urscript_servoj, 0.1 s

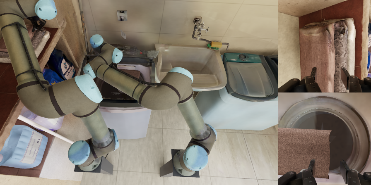R joints -34 -130 -57 -84 81 57, 572 224 191, 13 -9 -99, 1 100 -9, 51. L joints -62 -101 -58 -91 122 216, 545 603 553, 1 60 -80, -3 -80 -60, 50. Camera -138 5 1059, 53 0 -85, 4 -100 2
servoj([-0.5916, -2.2646, -0.9962, -1.4626, 1.4079, 0.9929]) # right
rq_move(107) # right
servoj([-1.0860, -1.7694, -1.0042, -1.5855, 2.1342, 3.7762]) # left
rq_move(109) # left

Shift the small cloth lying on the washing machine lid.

servoj([-0.5886, -2.2617, -0.9536, -1.5038, 1.4081, 0.9959]) # right
rq_move(110) # right
